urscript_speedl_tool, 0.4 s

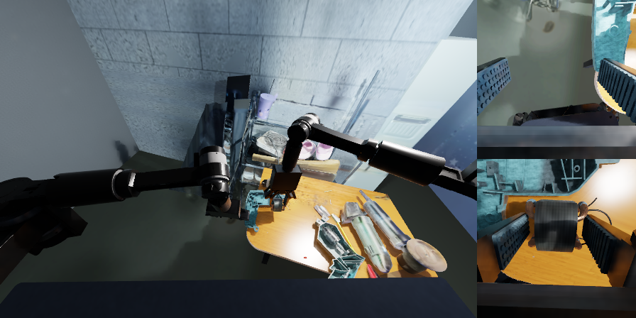R 175 592 401, 0 100 0, 100 0 1, 55. L -28 589 338, 4 93 37, 99 0 -12, 84. Base. Camera 674, 1 65 76, 100 -1 0

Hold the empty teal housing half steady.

speedl(in_tool([0.123, -0.042, 0.008, 0.00, 0.00, -0.05]), a=5) # right
rq_move(103) # right
speedl(in_tool([0.000, 0.000, 0.000, 0.00, 0.00, 0.00]), a=5) # left
rq_move(0) # left
set_base([0.000, 0.000, 0.000])
